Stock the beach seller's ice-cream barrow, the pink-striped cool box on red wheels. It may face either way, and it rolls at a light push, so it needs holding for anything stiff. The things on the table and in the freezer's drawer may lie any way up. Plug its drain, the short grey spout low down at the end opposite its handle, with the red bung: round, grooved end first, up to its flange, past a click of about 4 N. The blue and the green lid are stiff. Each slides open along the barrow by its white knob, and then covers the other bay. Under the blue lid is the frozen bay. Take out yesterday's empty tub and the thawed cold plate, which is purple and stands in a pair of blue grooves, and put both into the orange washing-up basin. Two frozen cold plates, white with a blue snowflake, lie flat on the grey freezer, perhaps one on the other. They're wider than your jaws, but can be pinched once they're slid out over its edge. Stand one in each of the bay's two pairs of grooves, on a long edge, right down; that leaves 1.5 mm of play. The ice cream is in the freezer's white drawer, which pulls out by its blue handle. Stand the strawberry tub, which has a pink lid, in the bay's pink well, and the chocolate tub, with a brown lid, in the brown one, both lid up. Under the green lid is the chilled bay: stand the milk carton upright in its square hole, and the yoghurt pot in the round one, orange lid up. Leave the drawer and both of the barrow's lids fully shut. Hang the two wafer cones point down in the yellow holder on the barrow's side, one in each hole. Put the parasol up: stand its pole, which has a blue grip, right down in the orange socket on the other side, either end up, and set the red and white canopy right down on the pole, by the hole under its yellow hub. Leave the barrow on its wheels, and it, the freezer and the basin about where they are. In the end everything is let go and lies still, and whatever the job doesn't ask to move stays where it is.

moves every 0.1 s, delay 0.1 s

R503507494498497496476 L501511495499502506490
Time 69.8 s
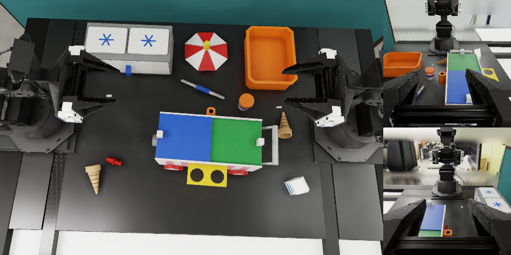C575 R545619304400491503503499600059 L463624305600501497497501400059

R506514487495494492476 L502523491498504512490
R509519482493493486485 L503530487497505518495
R509521480492492483500 L504532484498505520500
R509521478492493481500 L505530484499505521500
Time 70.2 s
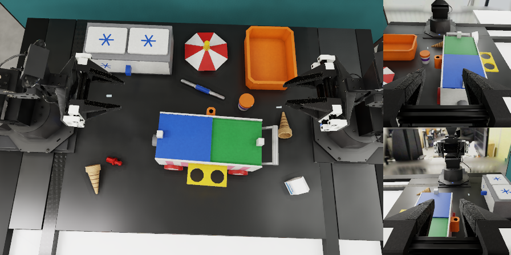C575 R548628299401510496497508600035 L463638302597525492493498400050

R508518479492494481500 L505527484499504521500
R508518478494495480500 L506527484499503522500
R507518478496496479500 L506527484499503522500
R506519478500498479500 L507526485501502521500
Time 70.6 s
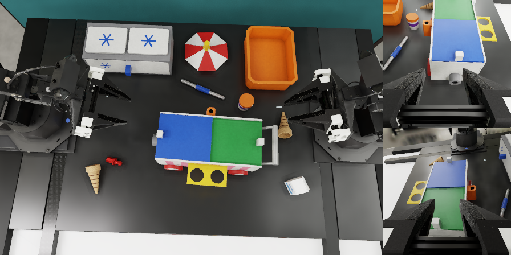C575 R551637292407535489496520598035 L464651297585552489491494401050

R504520480503499479500 L507525486502501521500
R503520482507500480500 L508524487503501521500
R501520485508503481500 L509524487504501521500
R498520485510503483500 L510524488504500519500
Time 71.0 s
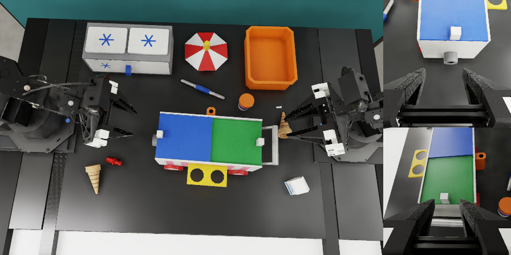C575 R553645287418557493502516599035 L465661294569572491492496400050

R496518487511502487500 L511522488504500516500
R495511491508501492500 L509513491503501510500
R494507494506501495500 L510509493502501507500
R493503496504502496500 L510507494502500505500
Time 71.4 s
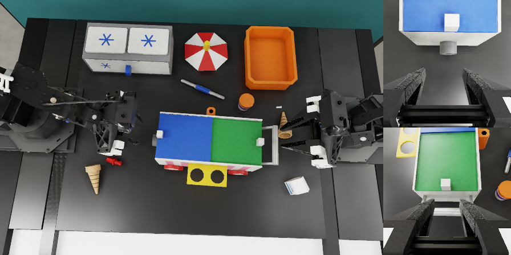C575 R552653284428569502507503600035 L467671291553585495492499400050

R493502496503501497500 L510506494502500504500
R494500496502501498500 L508502494
R494499497 L508500495500501500500
R493499498 L509499496
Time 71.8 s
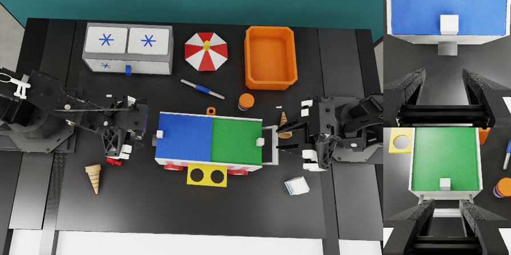C575 R551655284431572505508500600035 L468675290548588497492501400050

R492499498500500501500 L510498496
R492500499 L510497497500500498500
R492499499 L509498497
R493497499 L509496497
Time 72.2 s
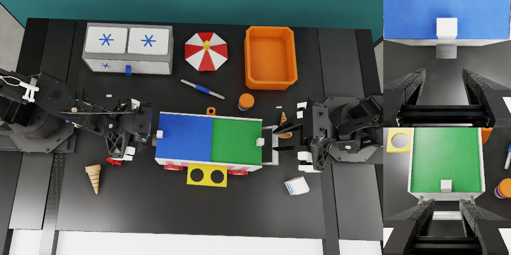C575 R549657283431572506508500600035 L469678290547588498492502400050

R495496499 L507493497
R496494500 L506491497499500497500
R497494500 L506490497
R497494500 L506490497499500497500
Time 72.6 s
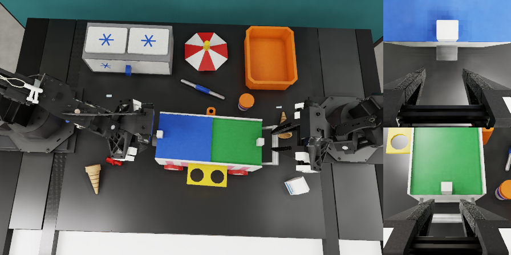C575 R548657284431572506508500600035 L470678290547588498492502400050

R498494499 L506490497499500497500
R498494499 L504492498
R499496499 L502493499
R499498500 L501495499
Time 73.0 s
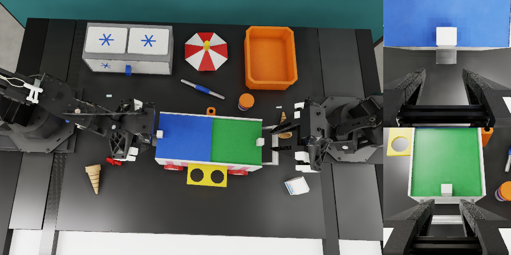C575 R548656283430572506508500600035 L471677290548588497492501400050

L501497499
L501498499
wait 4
R495504500 L503506499
R491508500 L506510498
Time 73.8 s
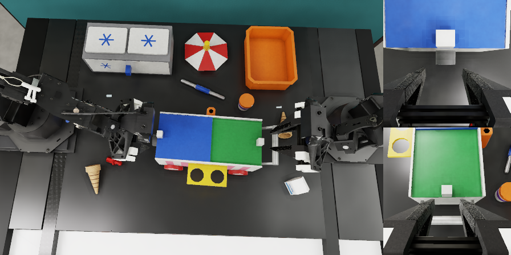C575 R547656283430571505508501600035 L472676289550587497492501400050

R489511501 L508514498
R490510501 L507514499499501501500
R492509501 L505512499
R493509501 L504511501
